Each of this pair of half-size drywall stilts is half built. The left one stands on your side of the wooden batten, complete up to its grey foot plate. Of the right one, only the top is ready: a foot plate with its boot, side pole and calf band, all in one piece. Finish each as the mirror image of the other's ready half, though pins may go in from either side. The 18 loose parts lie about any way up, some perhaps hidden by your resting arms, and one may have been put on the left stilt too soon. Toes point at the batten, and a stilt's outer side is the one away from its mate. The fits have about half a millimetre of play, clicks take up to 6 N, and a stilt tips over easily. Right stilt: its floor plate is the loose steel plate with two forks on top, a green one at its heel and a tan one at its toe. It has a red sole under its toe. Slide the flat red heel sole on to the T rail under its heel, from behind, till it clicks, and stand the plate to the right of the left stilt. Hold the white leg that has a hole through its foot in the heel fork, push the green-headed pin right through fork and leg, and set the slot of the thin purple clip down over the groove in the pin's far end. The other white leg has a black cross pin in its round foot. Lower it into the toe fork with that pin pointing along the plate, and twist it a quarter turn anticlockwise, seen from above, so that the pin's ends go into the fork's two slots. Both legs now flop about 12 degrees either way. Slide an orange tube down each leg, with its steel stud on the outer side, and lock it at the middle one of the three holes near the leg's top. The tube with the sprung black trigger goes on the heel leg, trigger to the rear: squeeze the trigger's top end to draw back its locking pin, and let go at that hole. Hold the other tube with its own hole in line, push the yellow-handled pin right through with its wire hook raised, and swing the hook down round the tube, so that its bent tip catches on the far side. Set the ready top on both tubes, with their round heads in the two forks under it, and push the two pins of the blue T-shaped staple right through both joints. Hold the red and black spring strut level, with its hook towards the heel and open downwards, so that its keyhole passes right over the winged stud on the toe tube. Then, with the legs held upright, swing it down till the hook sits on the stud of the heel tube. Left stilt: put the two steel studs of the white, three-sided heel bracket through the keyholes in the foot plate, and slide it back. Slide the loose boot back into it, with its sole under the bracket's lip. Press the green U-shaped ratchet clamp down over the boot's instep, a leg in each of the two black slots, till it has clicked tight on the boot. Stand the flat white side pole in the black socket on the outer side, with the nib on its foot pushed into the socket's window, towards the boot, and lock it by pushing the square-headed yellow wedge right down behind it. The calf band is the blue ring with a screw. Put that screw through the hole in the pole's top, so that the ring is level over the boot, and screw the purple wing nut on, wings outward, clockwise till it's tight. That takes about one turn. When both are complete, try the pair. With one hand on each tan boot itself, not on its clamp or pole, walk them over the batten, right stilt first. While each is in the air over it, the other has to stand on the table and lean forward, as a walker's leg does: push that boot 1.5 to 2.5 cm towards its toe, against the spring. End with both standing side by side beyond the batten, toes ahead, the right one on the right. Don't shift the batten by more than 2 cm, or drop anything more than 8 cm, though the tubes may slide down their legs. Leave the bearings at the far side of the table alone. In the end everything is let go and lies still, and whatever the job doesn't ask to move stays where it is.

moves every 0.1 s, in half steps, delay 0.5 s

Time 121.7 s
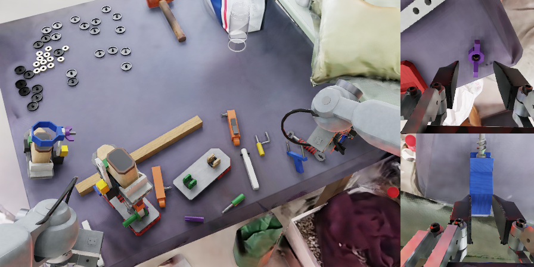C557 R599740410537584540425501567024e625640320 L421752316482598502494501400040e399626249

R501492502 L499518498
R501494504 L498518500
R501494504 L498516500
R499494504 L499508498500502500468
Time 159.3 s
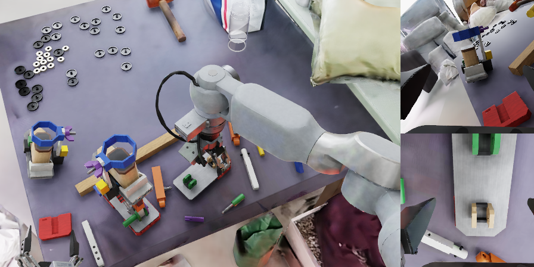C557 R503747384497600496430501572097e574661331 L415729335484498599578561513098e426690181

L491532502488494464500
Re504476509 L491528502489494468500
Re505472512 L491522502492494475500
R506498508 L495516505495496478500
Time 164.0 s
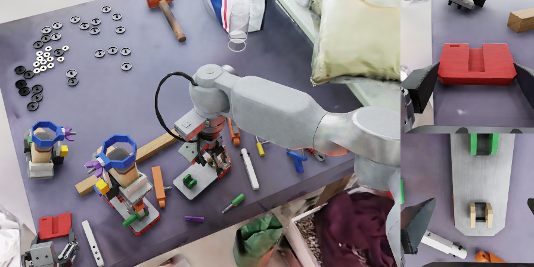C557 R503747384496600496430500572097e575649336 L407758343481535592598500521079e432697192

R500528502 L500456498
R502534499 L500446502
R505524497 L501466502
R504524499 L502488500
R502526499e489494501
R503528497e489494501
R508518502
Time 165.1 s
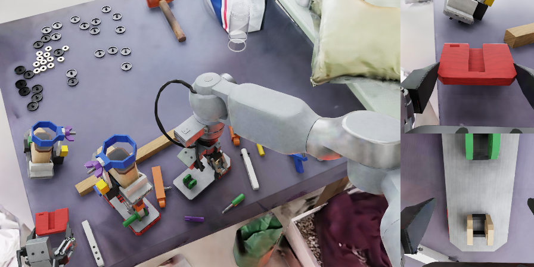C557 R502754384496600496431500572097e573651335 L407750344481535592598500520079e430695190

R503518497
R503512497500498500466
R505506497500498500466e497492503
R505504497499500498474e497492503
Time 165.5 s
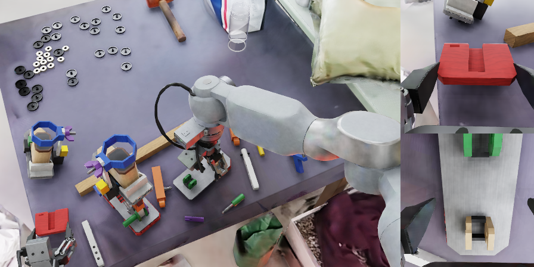C557 R502757385496600496431500572097e571651335 L407750343481535592598500520080e430695190

R506502501500500498488
R504502501500500498487
R504502501500500500487
R504502501
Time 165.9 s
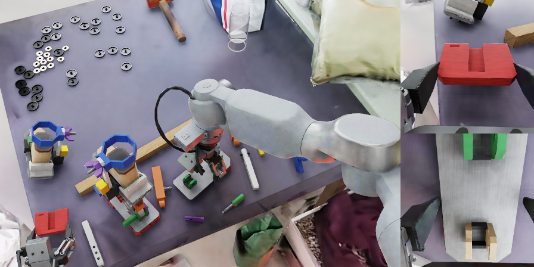C557 R502759384496600496430500572083e570652335 L407750343481535592598500520080e430695190

R504502499
R504502499
R504502501
R504502501
R504502499
R504502499
R504502501
R504502501
R504502499
R504502501
R504502501
R504502499
R504502499
R504502501
R504502501
R504502499
R504502499
R504502499
R504502501
R504502501
R504502499
R504502499
R504502501
R504502501
R504484499 L526486488500508500490
R504468499 L549472477502516500490
R500454500 L563464473504520501490
R491464504 L541476486502512500490
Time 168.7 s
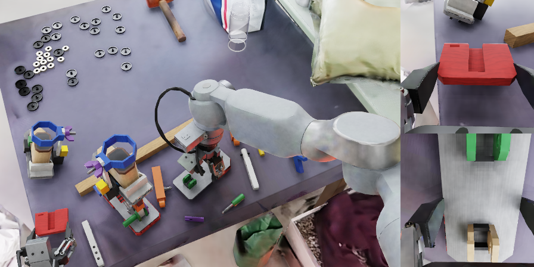C557 R502759384496600496430500572076e571650335 L407750343481535592598500520080e430695189

R489464487501496502490 L543476486502514500490
R491456471 L555468479502518499490
R489446462501494504490 L563464473502520500490
R487464476501496504490e523468508 L541476486502512500490
R488464472501496504490e523466508 L541476486502514500490
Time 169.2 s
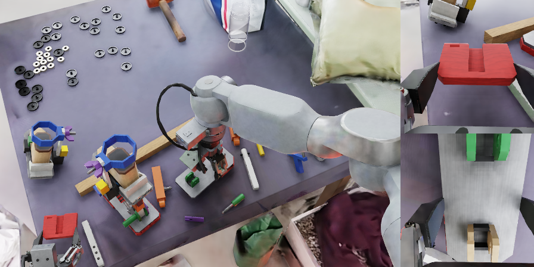C557 R504755384497600496431501572076e573648336 L415746339489535593599501511080e427692184

R494456466503494503490 L553472476502518500490
R491446452501494504490 L563462473504522501490
R490464466501494504490 L543476484502514499490
R488462468501494504490 L541476484500514498490
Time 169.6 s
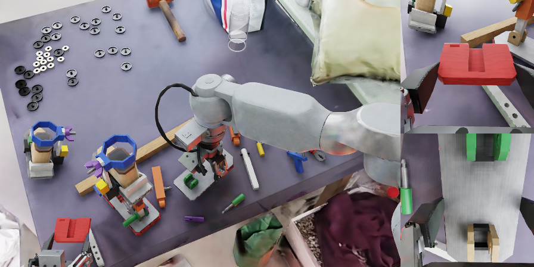C557 R503748378496600496429500571076e579645337 L424740335500534594600501500080e424687178

R491452463501496504490 L553472476500518500490
R487442453500494506490e528460503 L563464473502522500490e488476481
R487460470500496506490e516464504 L541478484502514500490e497490487
R493466471503494503490 L537478485500512500490
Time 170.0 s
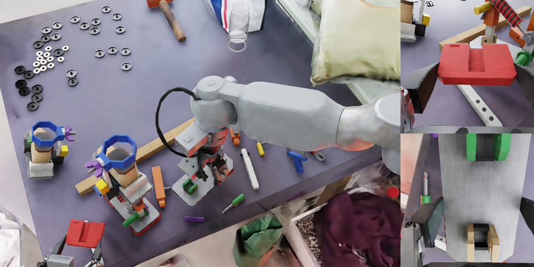C557 R502741371494600497428498569076e585640338 L434735331511533594599502488080e421683174

R495460462 L549470477500518500490
R488446450501494504490 L563462473500524500490
R488462468501494504490 L537476483500514500490
R485464469500494502490 L537476483500514500490
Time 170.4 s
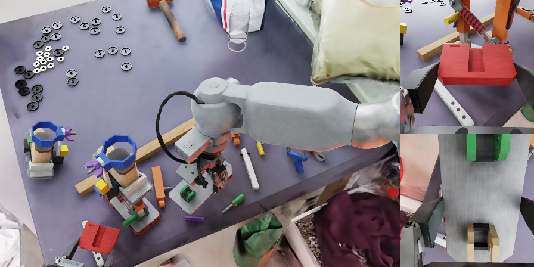C557 R501733363491600496426496567076e589636338 L444730326522532592597501476080e419678172

R481458462500494502490e492464506 L552472476500520500490
R474452454500492502490e490456508 L558466475500522500490
R485466471500494500490 L539478483500514500490
R486476476499494498490 L530480487500510500490
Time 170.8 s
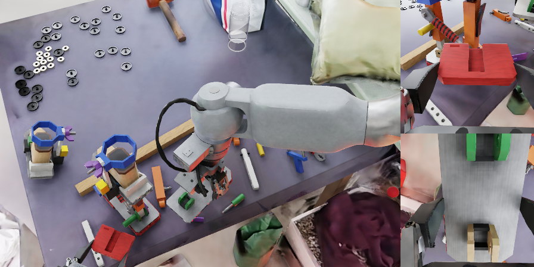C557 R500727356490599497424495565076e592631338 L453724322533533589594501465080e416674170

R483478479 L531484485498512500490
R478478480498494500490e476466506 L530482487500512500490
R484480482e478462505 L523486491500508500490
R488482491500496498490 L521488491500506500490
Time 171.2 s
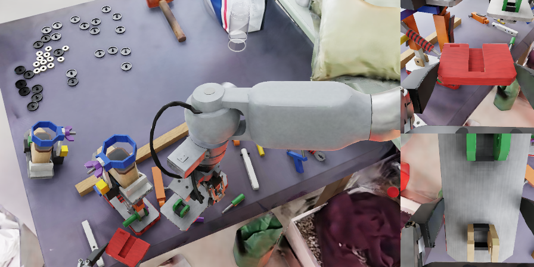C557 R497720349490599496422495563076e591626339 L462719318543533584589501454080e413670169

R489486493 L518490492500506500490
R488488491 L516492494500506500490
R492488492500498500490e485470502 L514494495500506500490
R490486491e481464501 L512492495
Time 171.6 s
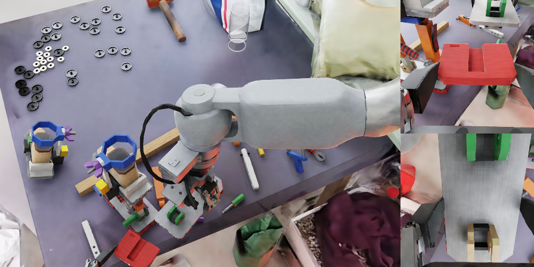C557 R495717344492599493421498561076e588623339 L466716315549534580585501448080e412668169

R491486494500496498490 L512492495500504500490
R495492497 L509494496
R496494499
R497496503
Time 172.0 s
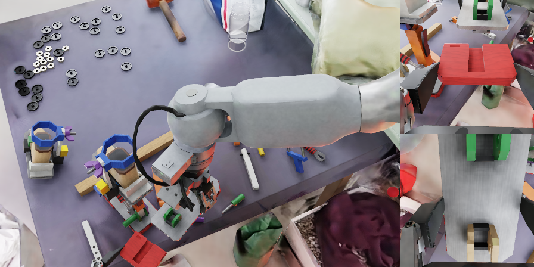C557 R493715342493599493420499560076e585619340 L470714314553534578583501444080e411667169

R498496501
R498494501
R496494501
R496494501
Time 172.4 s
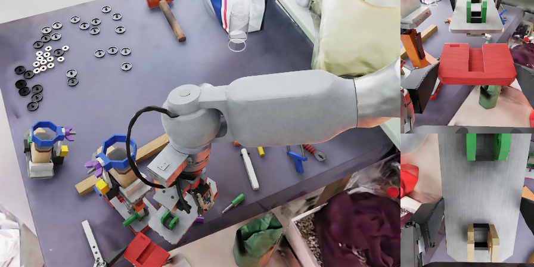C557 R492714340494600492419500558076e583615340 L472713313554534577582501442080e411667170

R498494500
R498494500
R498494501
R498496501 L503500505498502500490
R498496501 L506500510
R498494500 L506500516
R498494500 L507502514500500498490
R498496501 L502502509
R498496501 L499502504
R498494501 L498502501
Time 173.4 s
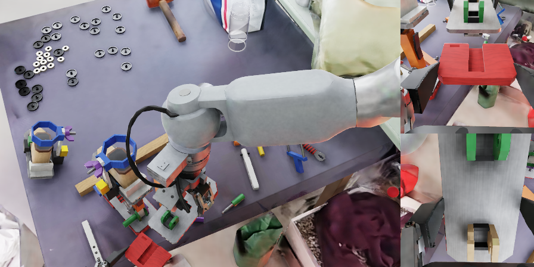C557 R492714340494600492419500558076e583615340 L473713313555534576581500441080e411667170

R498494501
R498496501
R498496501
R498494501
